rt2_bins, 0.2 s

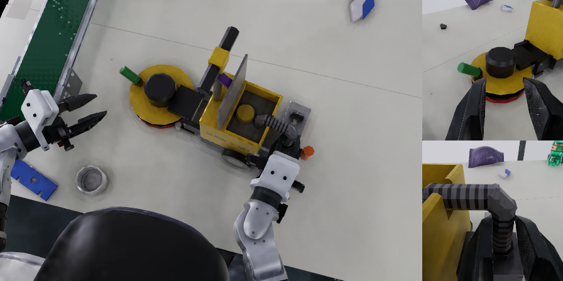R 307 -123 101, 98 -19 -10, -19 -98 1, 18. L 277 215 127, 71 -65 -26, -67 -74 1, 32. Camera 83 -36 761, 27 7 -96, 24 -97 0

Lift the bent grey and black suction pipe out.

0 128 128 144 128 127 129 234 128 128 128 128 128 128 152
